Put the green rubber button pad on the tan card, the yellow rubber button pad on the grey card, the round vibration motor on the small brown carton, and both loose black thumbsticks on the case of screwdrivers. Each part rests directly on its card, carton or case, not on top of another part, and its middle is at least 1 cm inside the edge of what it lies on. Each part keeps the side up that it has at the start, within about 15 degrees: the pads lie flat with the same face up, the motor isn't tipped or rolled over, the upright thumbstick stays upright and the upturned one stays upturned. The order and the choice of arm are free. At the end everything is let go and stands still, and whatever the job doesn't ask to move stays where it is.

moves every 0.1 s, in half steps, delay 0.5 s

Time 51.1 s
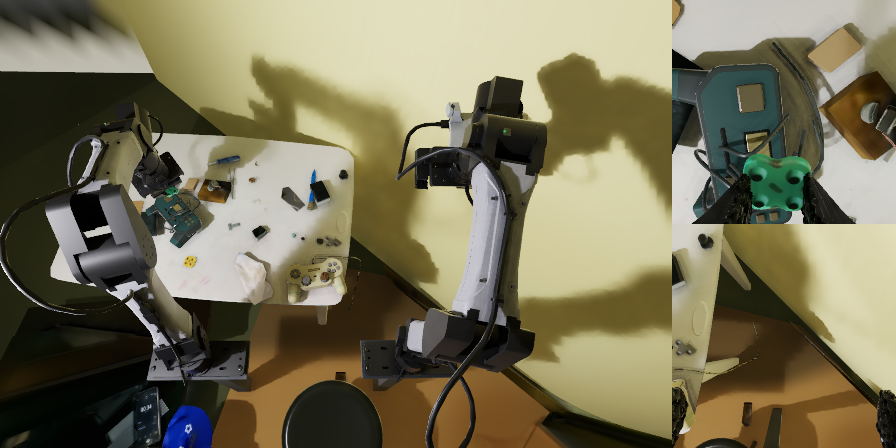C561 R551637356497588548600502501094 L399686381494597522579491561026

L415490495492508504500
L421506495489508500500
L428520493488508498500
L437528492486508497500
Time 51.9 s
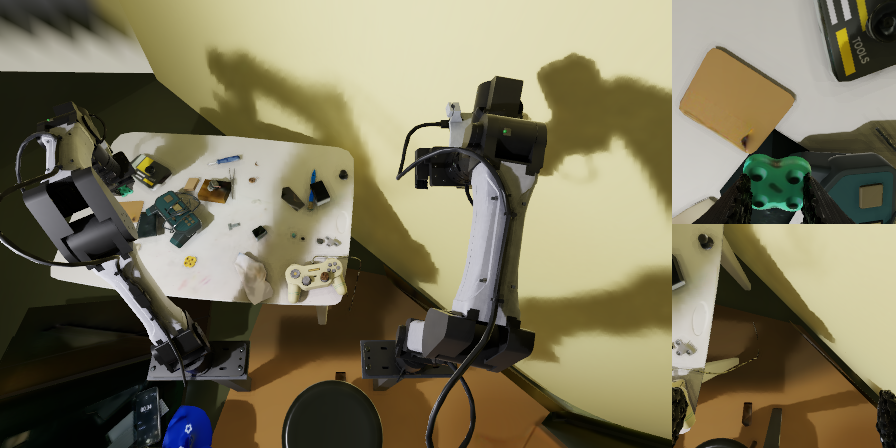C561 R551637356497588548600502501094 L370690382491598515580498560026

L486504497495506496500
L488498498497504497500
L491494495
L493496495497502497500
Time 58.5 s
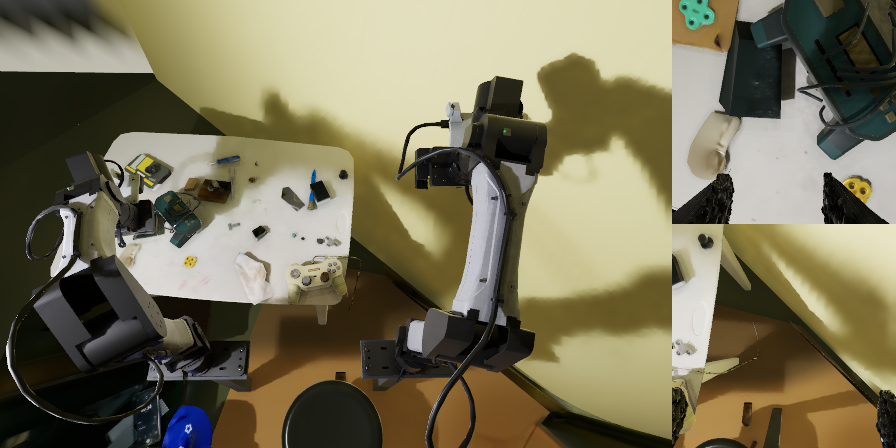C561 R551637356497588548600502501094 L392684353486593535598508518046

L542556500495526496500
L535548502497522497500
L526546509496518494500
L519544513494516494500
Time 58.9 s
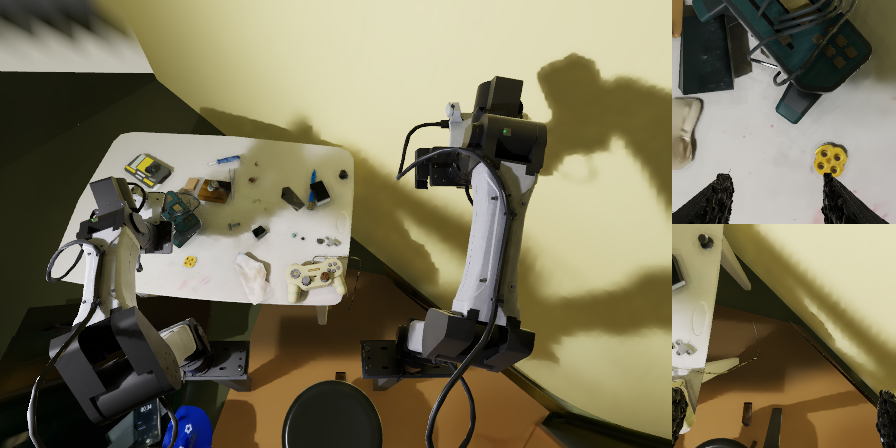C561 R551637356497588548600502501094 L402687346487590541599512503046

L514544514494514494500
L516540514494512494500
L516536514496512494500
L514536514496512494500
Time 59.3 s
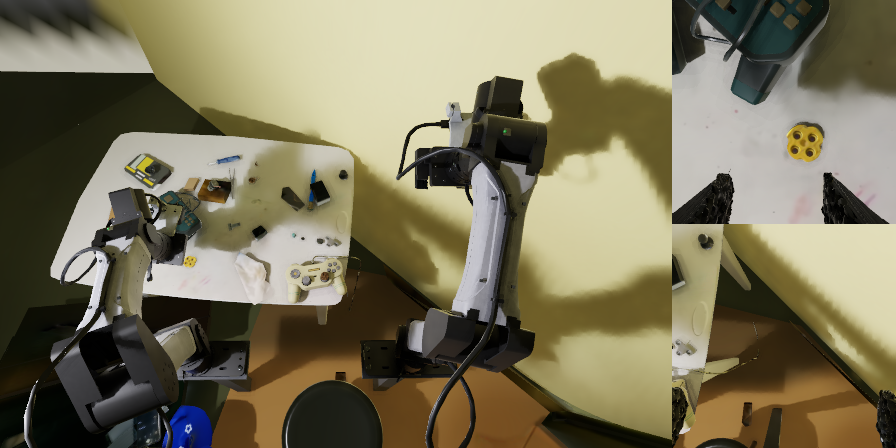C561 R551637356497588548600502501094 L408693343492593537599512493046

L512534513498510495500
L512534513498510495500
L513530511498510495500
L511526510499508496500
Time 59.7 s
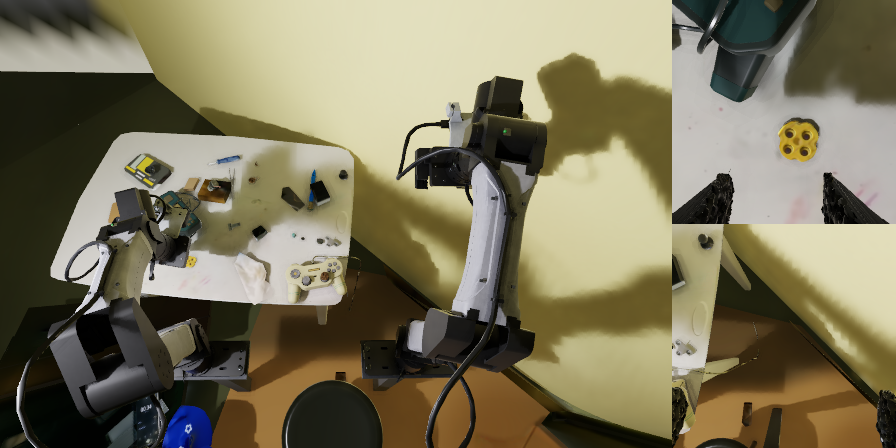C561 R551637356497588548600502501094 L409697343494595531599510488046

L511520510501508496500
L510518512503506497500
L510518512503506497500
L510518512503506497500
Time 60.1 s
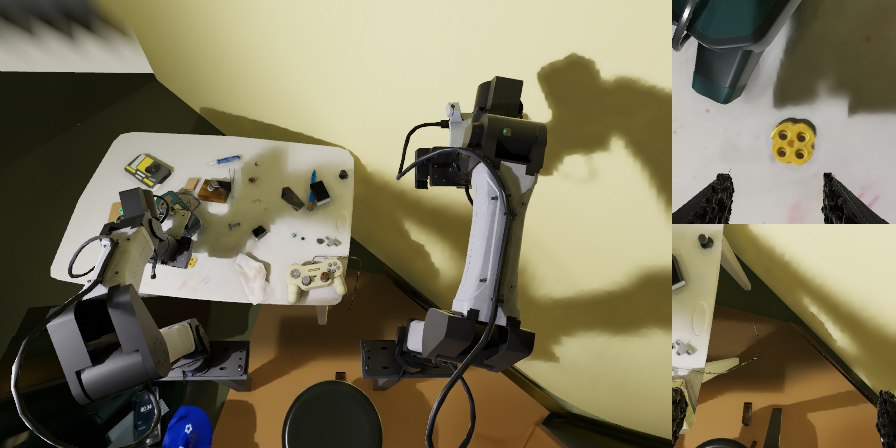C561 R551637356497588548600502501094 L409700343496596528599508486046

L510516508501504496500
L509510505
L507504505
L505502504
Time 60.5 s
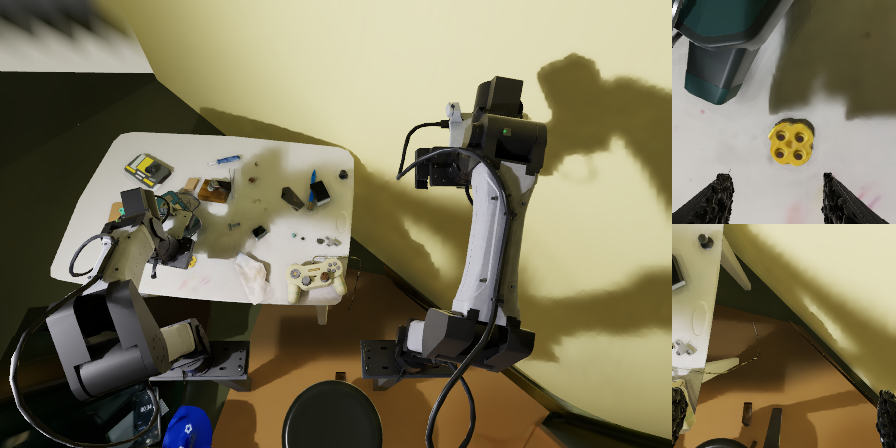C561 R551637356497588548600502501094 L409701343496596527598508485046

L504502499
hold
hold
hold
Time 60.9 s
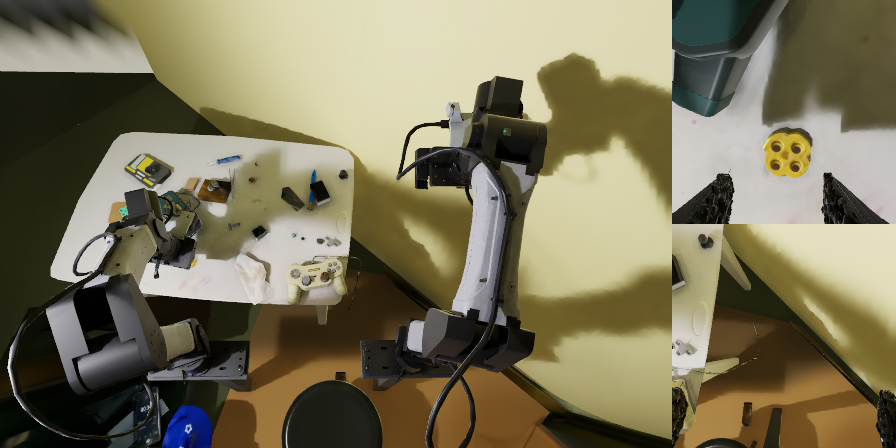C561 R551637356497588548600502501094 L410703344497596527598508483046

hold
L499516497492500497500
L499528497489500496500
L499534497485500495500
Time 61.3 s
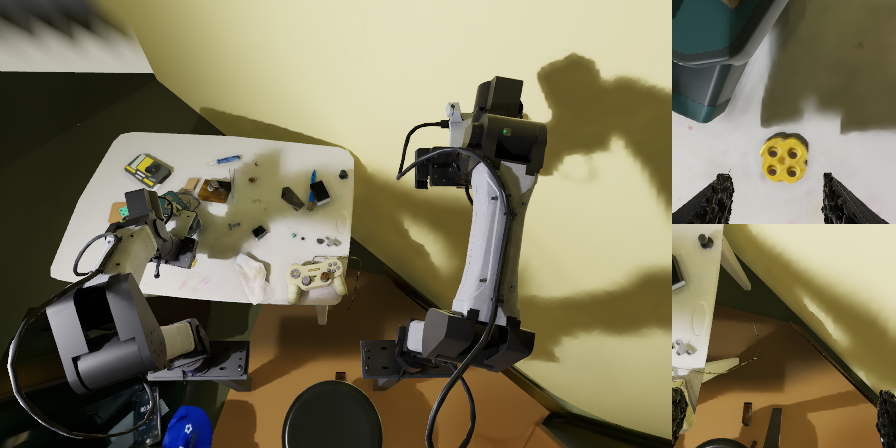C561 R551637356497588548600502501094 L411703344498596528598507483046

L497524503491500497500
L495516507494500500500
L492510510496500501500
L492510510494500500500
L492504512
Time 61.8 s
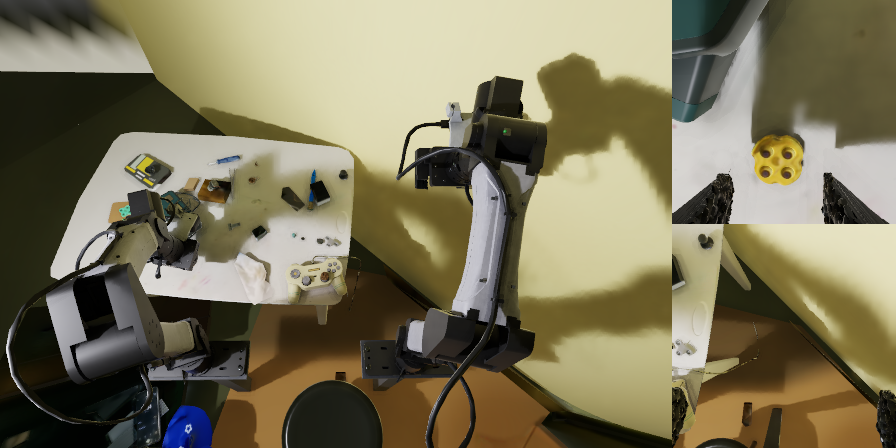C561 R551637356497588548600502501094 L411707343500597523598504482046

L491500514497500501500
L492504510
L492506510496498501500
L493510508
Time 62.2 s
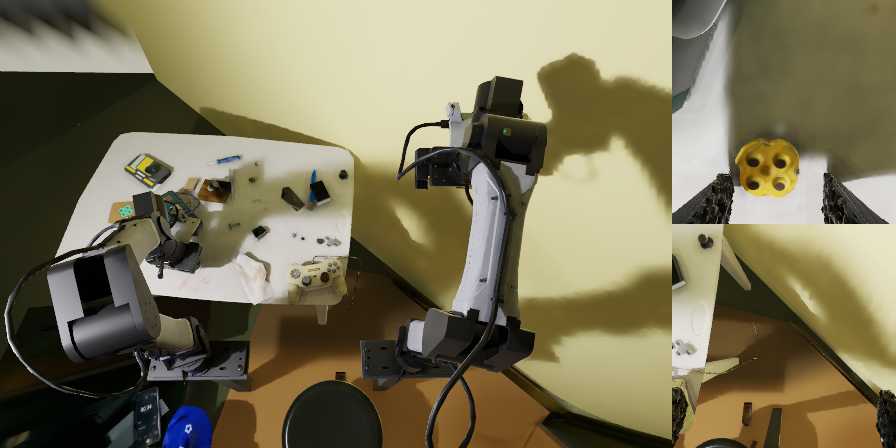C561 R551637356497588548600502501094 L412711342503599516598500482046

L494510506
L494508504
L494508504497498501495
L494510504497498501495
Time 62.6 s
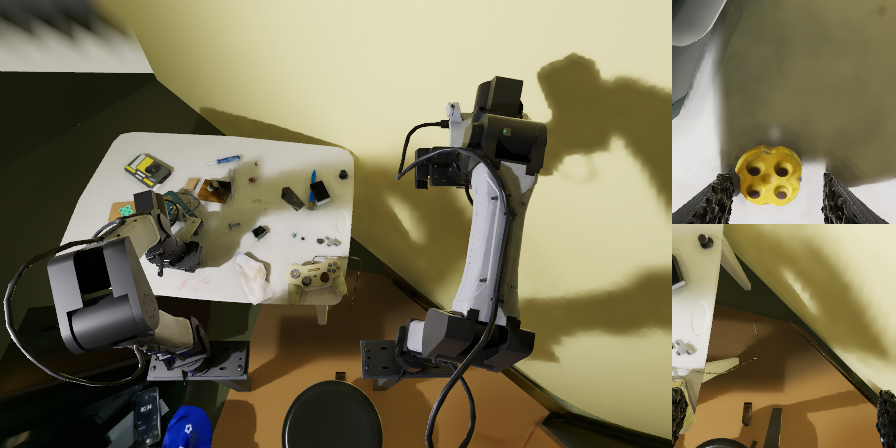C561 R551637356497588548600502501094 L411712343503599515598500482046

L497508503498500499494
L497508501496500499494
L497508501496500499494
L498508499496498499494
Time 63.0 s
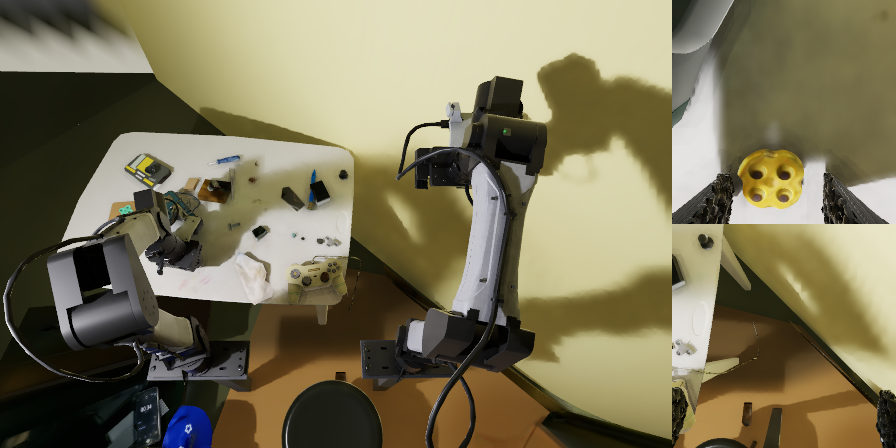C561 R551637356497588548600502501094 L411712343503599514598500482045

L499508497496498499494
L499510496496498499494
L499510496496498499494
L500508494496498499494
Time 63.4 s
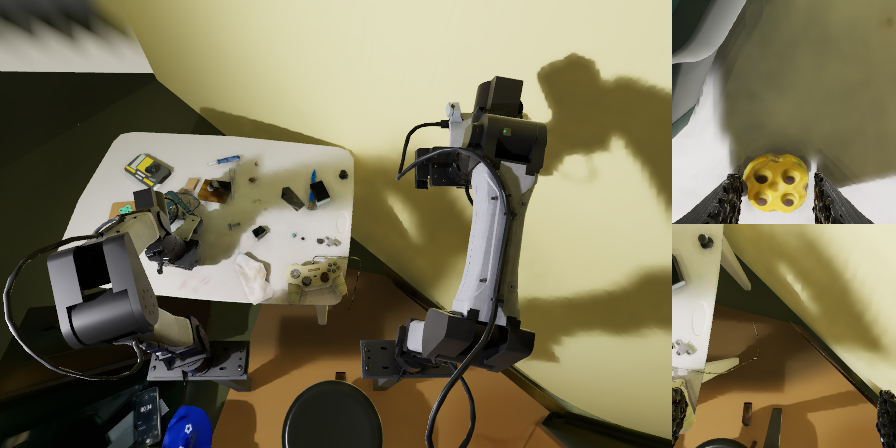C561 R551637356497588548600502501094 L411712344503599515598500482036

L500508494496498501494
L501510492494498500495
L499510491494498500495
L499510491494498500507
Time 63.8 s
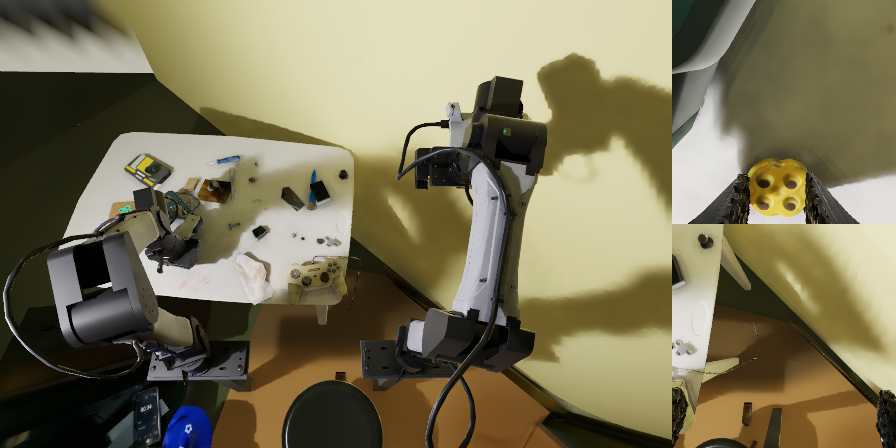C561 R551637356497588548600502501094 L411712344503599515598500482028

L500508494
L501508492
L500508494
L501510492
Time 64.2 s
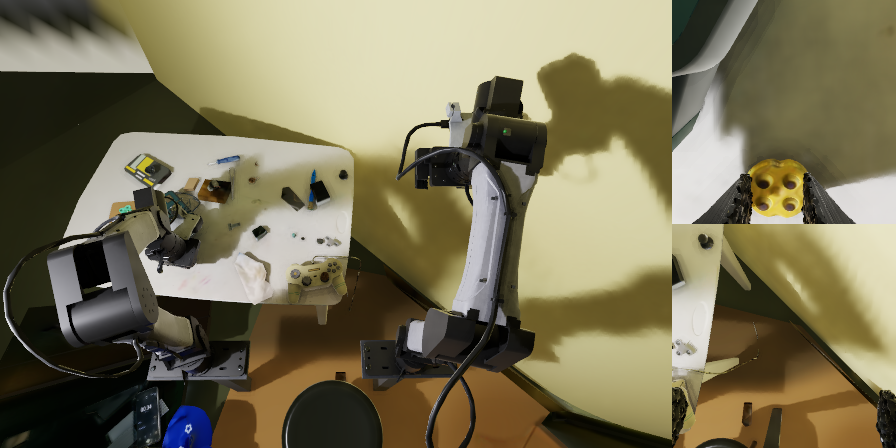C561 R551637356497588548600502501094 L411712344503599515598500482026

L501510492
L501510492
L500508494
L498490493506498502500
L500470494515498505500
L499450496524498509500
L497432501531498509500
L497422508535500510500
L501424503533502510500
L525422513530508506500
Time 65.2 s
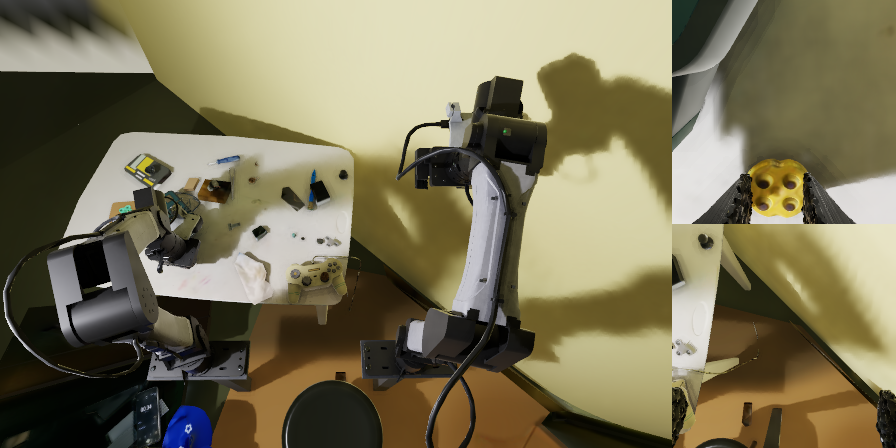C561 R551637356497588548600502501094 L411712344503599516598500482026

L546420527527514501500
L564436542516516497500
L566444553508514494500
L561452560505508493500
